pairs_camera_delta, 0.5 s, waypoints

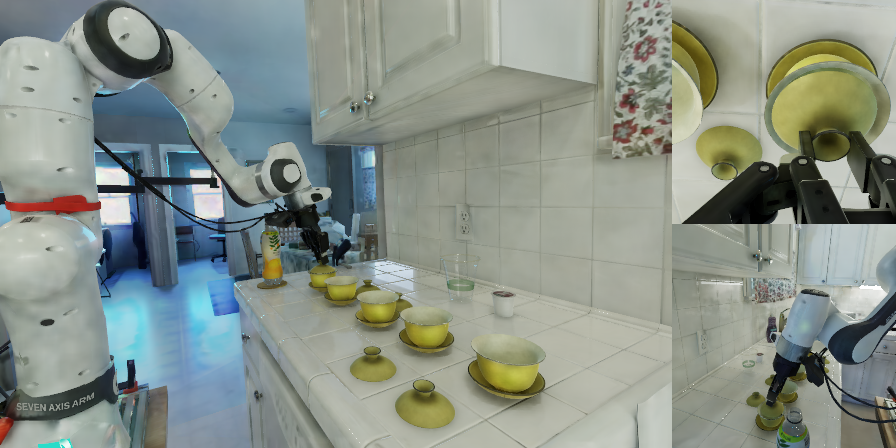R -41 104 959, 32 92 23, -51 -4 86, 28. Camera 280, -5 -99 -9

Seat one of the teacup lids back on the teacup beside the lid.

position x=+3 y=+12 z=+6 rotation rx=+0.9 ry=+0.5 rz=-0.2 grip=-28
